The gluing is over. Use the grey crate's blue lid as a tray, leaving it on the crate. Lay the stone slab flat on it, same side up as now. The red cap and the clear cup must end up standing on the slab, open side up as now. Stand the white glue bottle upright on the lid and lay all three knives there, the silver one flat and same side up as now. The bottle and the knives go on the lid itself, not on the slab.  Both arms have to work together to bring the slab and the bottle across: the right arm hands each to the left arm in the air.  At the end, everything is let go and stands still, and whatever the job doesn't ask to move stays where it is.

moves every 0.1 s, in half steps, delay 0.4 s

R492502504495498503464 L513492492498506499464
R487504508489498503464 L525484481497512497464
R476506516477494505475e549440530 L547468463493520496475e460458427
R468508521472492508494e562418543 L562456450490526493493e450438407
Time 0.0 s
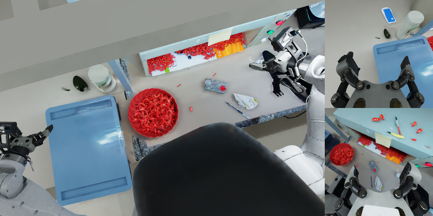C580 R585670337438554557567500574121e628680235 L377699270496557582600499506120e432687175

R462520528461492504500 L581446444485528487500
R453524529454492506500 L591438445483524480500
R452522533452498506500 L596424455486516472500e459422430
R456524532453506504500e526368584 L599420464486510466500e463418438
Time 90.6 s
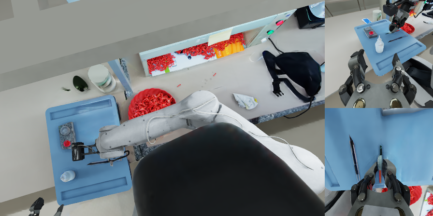C580 R429726252457590492483501598021e531660279 L395707197522527594597499477074e401615156

hold
hold
hold
hold
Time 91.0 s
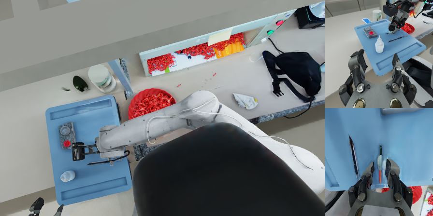C580 R429727252457590492483501599032e531660280 L395707197522527594597499477074e401615156

hold
R502484501
R502466501
R520456504492502506500
R537458508482502511500
R574464524469512513500
R598466535460522515500
R617464556458536508500
R623462570458546499500e661548515
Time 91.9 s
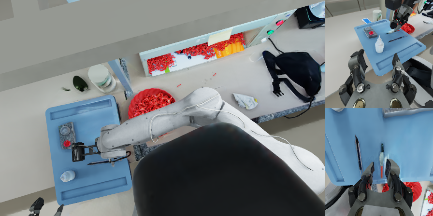C580 R432721251455589488483504598032e536660283 L395707197522527594597499477074e401615156

R618458577462552494500e645538498
R614460578463554490500
R609460581469554486500
R604460588472554483500
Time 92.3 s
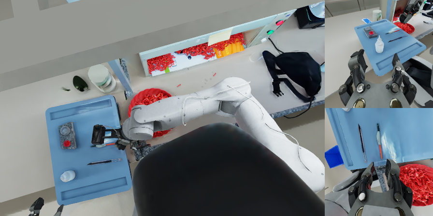C580 R451714258446580475499530595032e561667292 L395707197522527594597499477074e401615156

R602460589473554479500
R599460590476554478500
R595460591478554476500
R593460590481552475500
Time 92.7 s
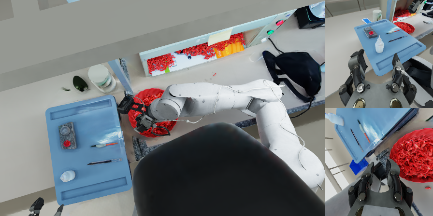C580 R474706274443579476537551578032e586670291 L395707197522527594597499477074e401615156

R582462587484548476500
R575464582488544477500
R584470592489548474500e555284532
R593464611493554470500e545300510
